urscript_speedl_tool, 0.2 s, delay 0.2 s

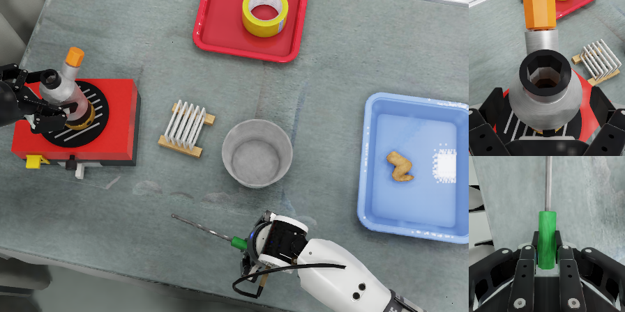R 29 968 123, -25 96 9, 37 1 93, 20. L -320 820 391, 52 68 51, 70 0 -71, 88. Camera 1052, 0 95 31, 100 0 0

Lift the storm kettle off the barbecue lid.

speedl(in_tool([-0.016, -0.011, 0.120, 0.06, 0.01, -0.24]), a=5) # right
rq_move(255) # right
speedl(in_tool([0.000, 0.001, -0.002, 0.00, 0.00, 0.00]), a=5) # left
rq_move(186) # left
